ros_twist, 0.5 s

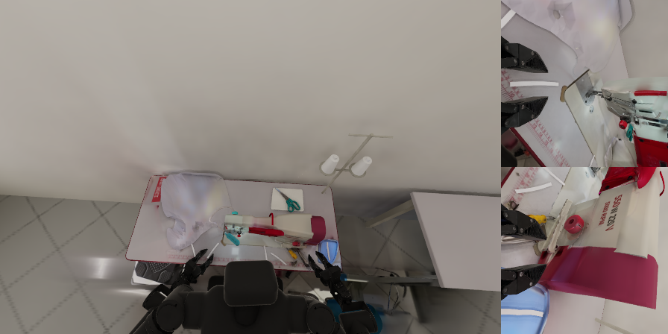R 230 -354 110, 76 34 -55, 41 -91 0, 39. L 212 220 52, 72 -44 -54, -52 -85 0, 40. Camera 79 4 1325, 48 1 -88, 5 -100 2

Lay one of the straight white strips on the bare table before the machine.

right_twist: {linear: {x: -0.053, y: 0.257, z: -0.099}, angular: {x: 0.00, y: -0.02, z: 0.97}}
right_gripper: {position: 0.040}
left_twist: {linear: {x: 0.000, y: 0.000, z: 0.000}, angular: {x: 0.00, y: 0.00, z: 0.00}}
left_gripper: {position: 0.040}
